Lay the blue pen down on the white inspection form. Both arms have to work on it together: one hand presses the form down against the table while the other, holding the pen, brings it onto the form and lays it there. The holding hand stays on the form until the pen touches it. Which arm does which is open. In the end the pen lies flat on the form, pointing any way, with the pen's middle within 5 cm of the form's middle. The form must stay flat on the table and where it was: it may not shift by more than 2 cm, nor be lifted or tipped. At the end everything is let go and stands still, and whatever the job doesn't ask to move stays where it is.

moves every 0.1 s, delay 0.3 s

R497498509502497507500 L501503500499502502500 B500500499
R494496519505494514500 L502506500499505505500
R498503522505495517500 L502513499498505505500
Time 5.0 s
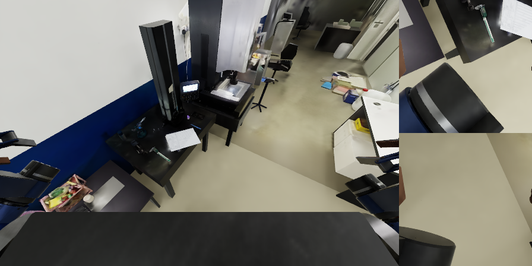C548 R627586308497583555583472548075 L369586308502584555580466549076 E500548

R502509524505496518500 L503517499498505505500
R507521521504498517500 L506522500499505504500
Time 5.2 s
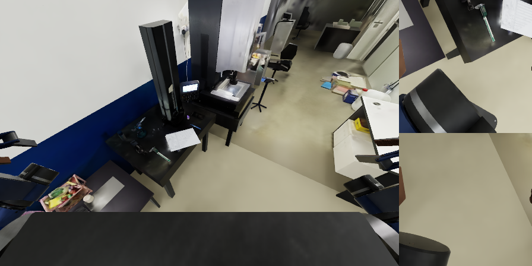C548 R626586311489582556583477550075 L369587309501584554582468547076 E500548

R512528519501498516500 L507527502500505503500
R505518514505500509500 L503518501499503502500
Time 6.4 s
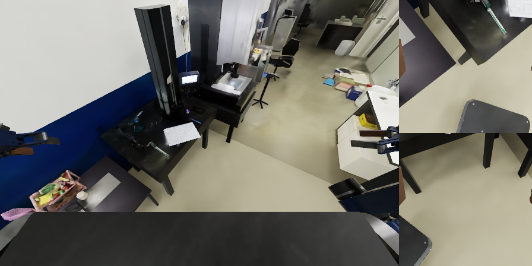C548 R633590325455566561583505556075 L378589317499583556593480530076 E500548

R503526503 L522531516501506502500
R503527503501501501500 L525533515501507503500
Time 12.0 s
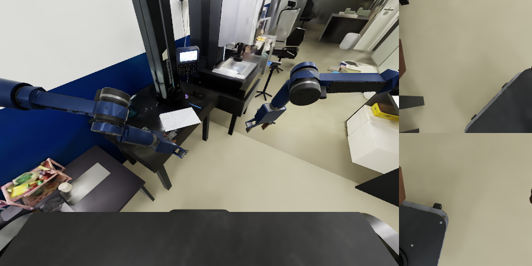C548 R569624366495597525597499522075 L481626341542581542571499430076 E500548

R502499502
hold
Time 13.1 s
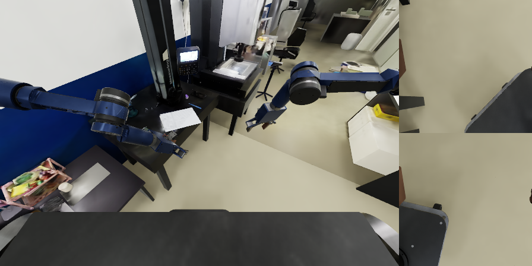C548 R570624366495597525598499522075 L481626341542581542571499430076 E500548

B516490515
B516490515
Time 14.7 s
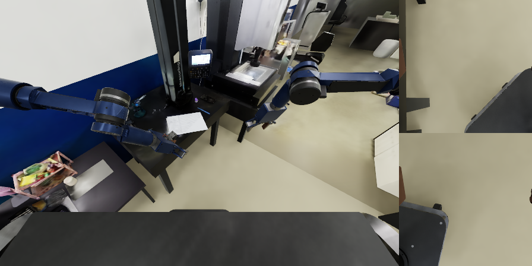C548 R570624366495597525598499522075 L481626341542581542571499430076 E500548

B516490515
B516490515
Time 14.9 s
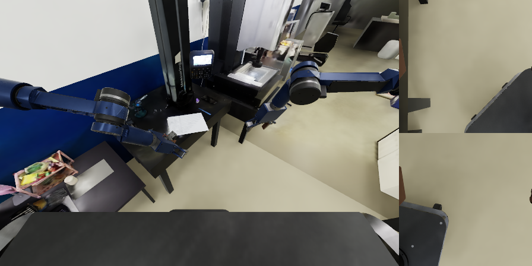C548 R570624366495597525598499522075 L481626341542581542571499430076 E500548

B516490515
B516490515
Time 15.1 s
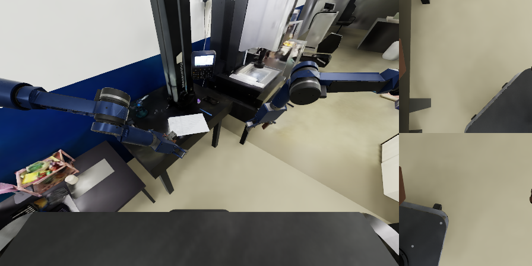C548 R570624366495597525598499522075 L481626341542581542571499430076 E500548

B516490516
B516490515
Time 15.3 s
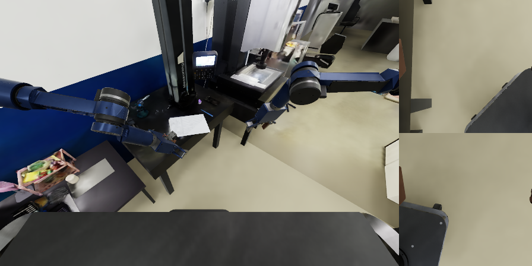C548 R570624366495597525598499522075 L481626341542581542571499430076 E500548

B516490515
B516490515
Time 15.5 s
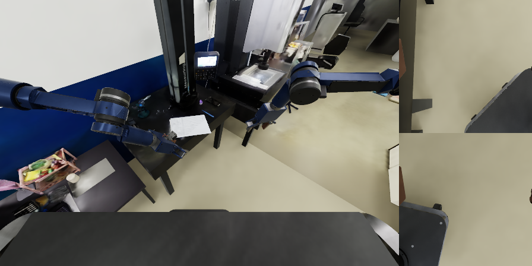C548 R570624366495597525598499522075 L481626341542581542571499430076 E500548

B516490515
B516490516
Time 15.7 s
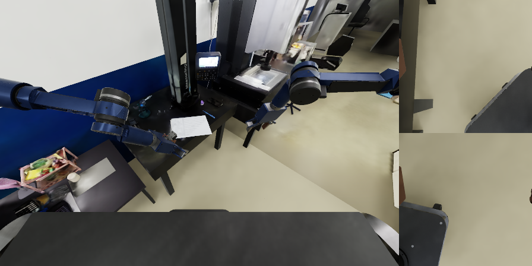C548 R570624366495597525598499522075 L481626341542581542571499430076 E500548

B516490516
B516490515
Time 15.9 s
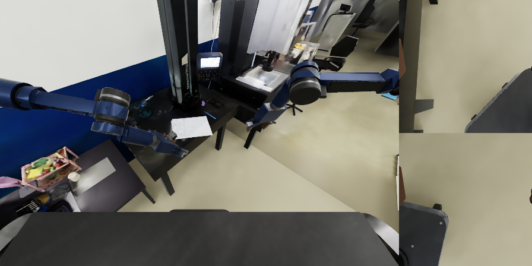C548 R570624366495597525598499522075 L481626341542581542571499430076 E500548

B516490515
B516490515
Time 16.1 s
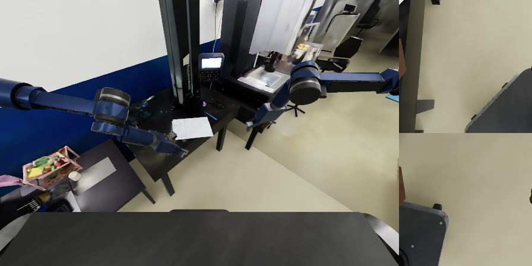C548 R570624366495597525598499522075 L481626341542581542571499430076 E500548

B516490515
B516490515
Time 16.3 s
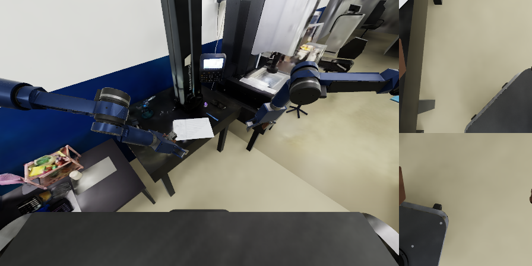C548 R570624366495597525598499522075 L481626341542581542571499430076 E500548

B516490515
B516490515
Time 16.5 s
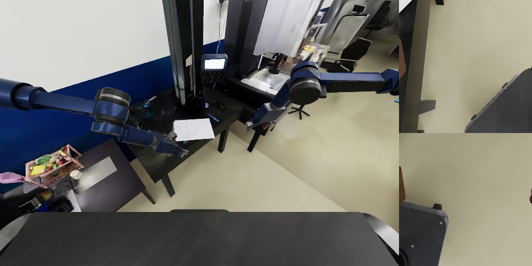C548 R570624366495597525598499522075 L481626341542581542571499430076 E500548

B516490515
B516490515
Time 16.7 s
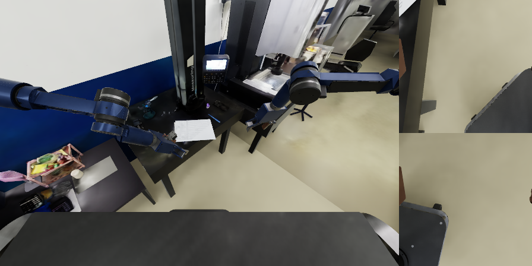C548 R570624366495597525598499522075 L481626341542581542571499430076 E500548

B516490515
B516490515
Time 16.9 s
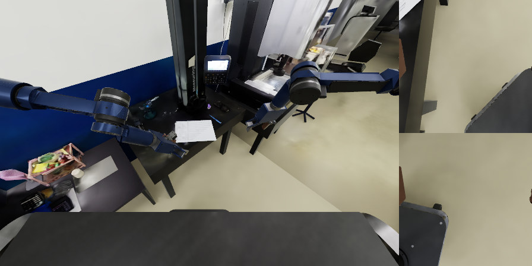C548 R570624366495597525598499522075 L481626341542581542571499430076 E500548

B516490515
B516490515
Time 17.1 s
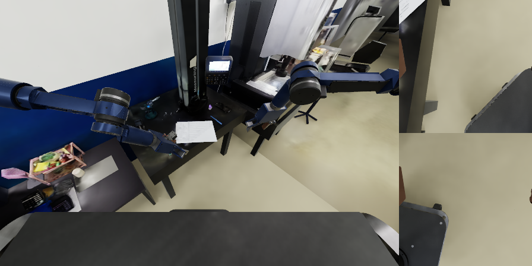C548 R570624366495597525598499522075 L481626341542581542571499430076 E500548

B516490515
B516490515
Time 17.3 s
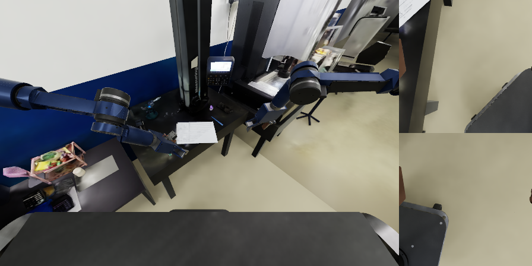C548 R570624366495597525598499522075 L481626341542581542571499430076 E500548

B516490515
B516490515
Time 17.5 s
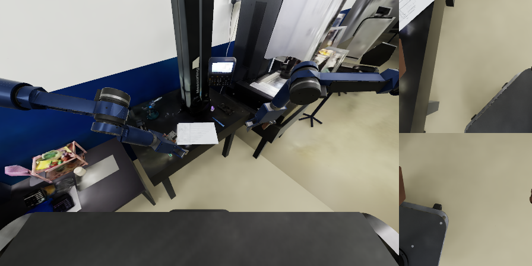C548 R570624366495597525598499522075 L481626341542581542571499430076 E500548

B516490516
B516490515
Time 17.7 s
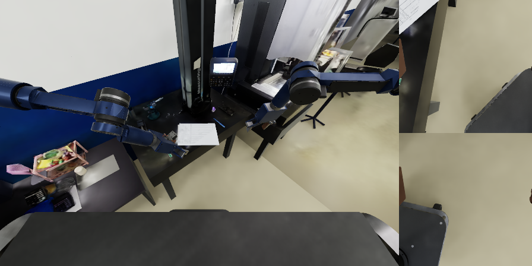C548 R570624366495597525598499522075 L481626341542581542571499430076 E500548

B516490515
B516490515
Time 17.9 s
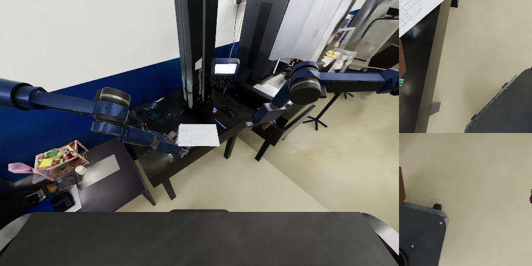C548 R570624366495597525598499522075 L481626341542581542571499430076 E500548

B516490515
B516489516
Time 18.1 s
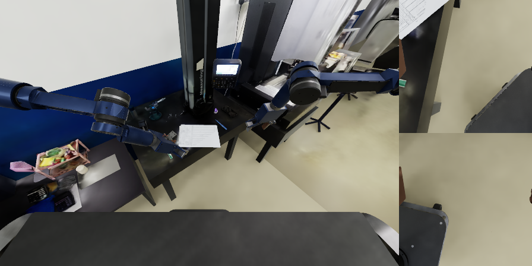C548 R570624366495597525598499522075 L481626341542581542571499430076 E500548

B516489515
B516489515
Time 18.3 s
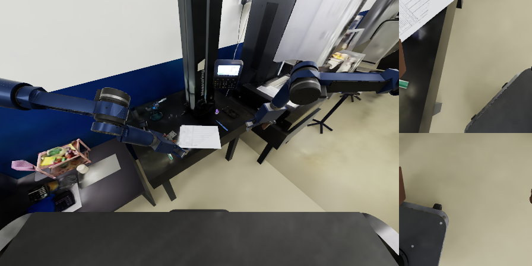C548 R570624366495597525598499522075 L481626341542581542571499430076 E500548

B516490515
B516490515
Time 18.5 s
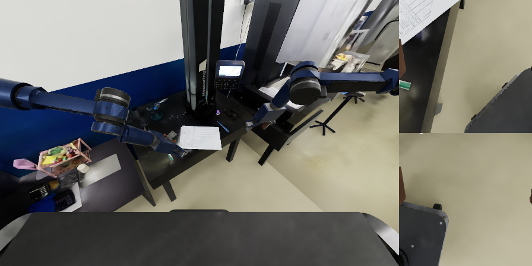C548 R570624366495597525598499522075 L481626341542581542571499430076 E500548

B516490516
B515490516
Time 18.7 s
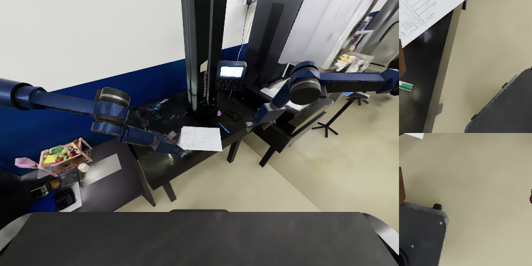C548 R570624366495597525598499522075 L481626341542581542571499430076 E500548

B515490515
B515490515
